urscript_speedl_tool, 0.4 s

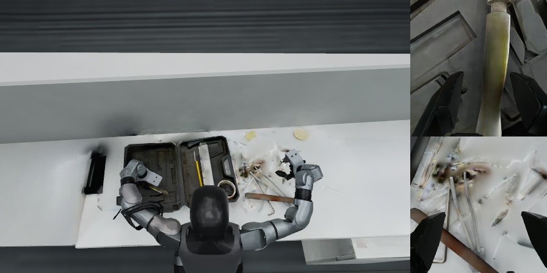R 376 978 418, -29 84 47, 88 4 47, 82. L -236 1101 385, 25 96 -12, -44 0 -90, 49. Camera 1144, 2 86 51, 100 -2 0

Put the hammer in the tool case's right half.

speedl(in_tool([0.000, 0.000, 0.000, 0.00, 0.00, 0.00]), a=5) # right
rq_move(0) # right
speedl(in_tool([-0.005, 0.000, 0.015, 0.00, 0.00, 0.00]), a=5) # left
rq_move(105) # left
